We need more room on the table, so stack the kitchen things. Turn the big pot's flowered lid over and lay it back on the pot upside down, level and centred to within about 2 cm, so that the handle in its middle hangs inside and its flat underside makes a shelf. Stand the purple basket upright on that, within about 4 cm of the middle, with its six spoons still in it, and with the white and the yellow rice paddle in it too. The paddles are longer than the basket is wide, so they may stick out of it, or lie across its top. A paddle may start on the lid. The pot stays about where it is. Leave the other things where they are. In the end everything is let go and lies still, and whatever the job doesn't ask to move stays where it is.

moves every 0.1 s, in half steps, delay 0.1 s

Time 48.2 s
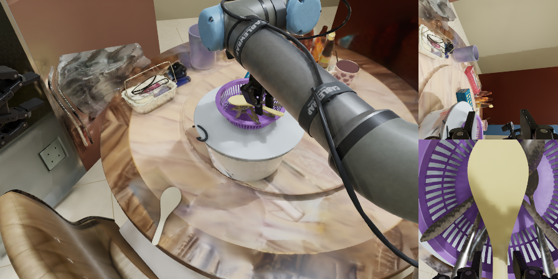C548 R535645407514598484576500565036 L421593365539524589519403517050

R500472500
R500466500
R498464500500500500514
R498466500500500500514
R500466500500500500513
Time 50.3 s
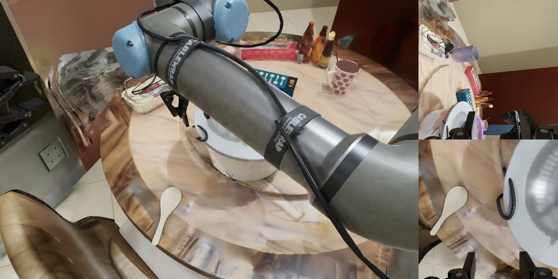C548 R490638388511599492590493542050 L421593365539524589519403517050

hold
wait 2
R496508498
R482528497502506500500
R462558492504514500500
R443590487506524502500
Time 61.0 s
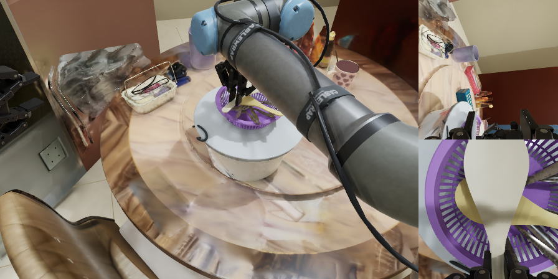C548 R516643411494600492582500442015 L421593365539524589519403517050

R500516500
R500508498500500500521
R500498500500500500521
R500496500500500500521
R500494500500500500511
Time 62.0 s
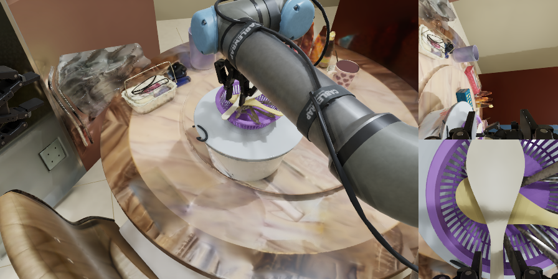C548 R516639411494600492582500442044 L421593365539524589519403517050

R500464500500500500540
R500474500500500500537
R500488500500500500524
R500498500498500500511
hold
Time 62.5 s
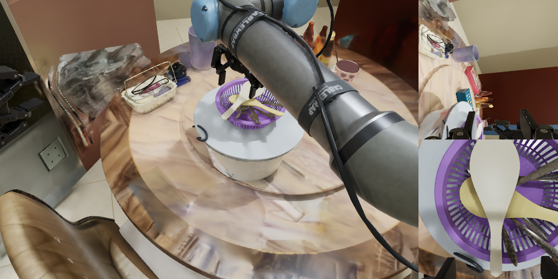C548 R516635411494600492582500442087 L421593365539524589519403517050

hold
hold
hold
R536486496500504500500
R625446480500520500500
R730398449500536500500
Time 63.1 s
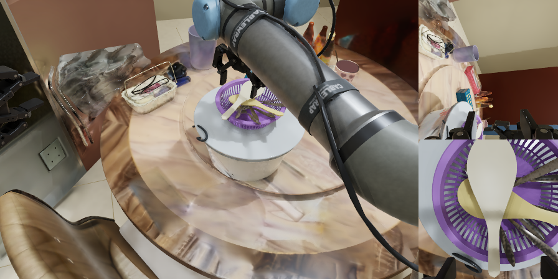C548 R523632411494599492580500440087 L421593365539524589519403517050

R682420453500530500500
R691416429500532500500
R680422411500534500500
R686420403500534500500
R586462446500516500500
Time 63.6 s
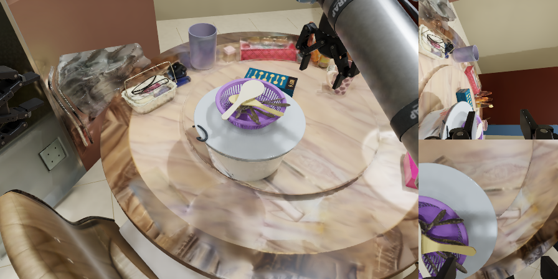C548 R569611394492599494560500420087 L421593365539524589519403517050

R521490485
hold
hold
hold
hold
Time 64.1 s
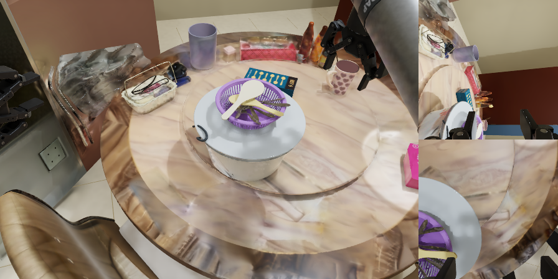C548 R572610392492599494559500419087 L421593365539524589519403517050

hold
hold
hold
hold
hold
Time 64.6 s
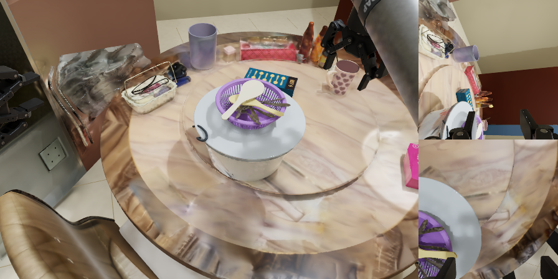C548 R572610392492599494559500419087 L421593365539524589519403517050

hold
hold
hold
hold
hold
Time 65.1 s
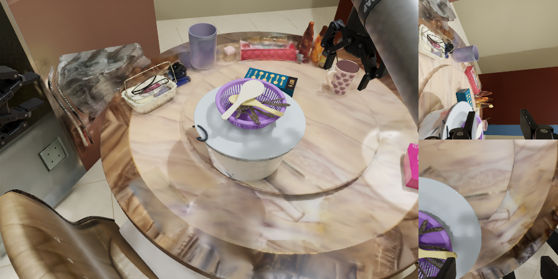C548 R572610392492599494559500419087 L421593365539524589519403517050

done
